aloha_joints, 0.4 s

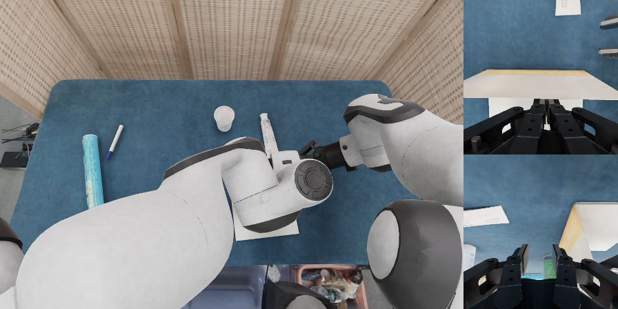R joints 15 20 -23 -131 55 111 -19, 440 -169 94, -20 71 -67, -96 -27 0, 29. L joints -38 3 -9 -143 13 148 -119, 333 -99 138, 12 3 -99, 27 -96 0, 1. Camera 170 14 861, 34 4 -94, 15 -99 2
[-0.670, 0.049, -0.164, -2.490, 0.229, 2.581, -2.081, 0.01, 0.264, 0.355, -0.407, -2.290, 0.959, 1.932, -0.331, 0.35]

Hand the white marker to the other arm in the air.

[-0.582, 0.167, -0.116, -2.338, 0.115, 2.528, -1.849, 0.00, 0.207, 0.334, -0.449, -2.184, 0.861, 1.805, -0.270, 0.35]
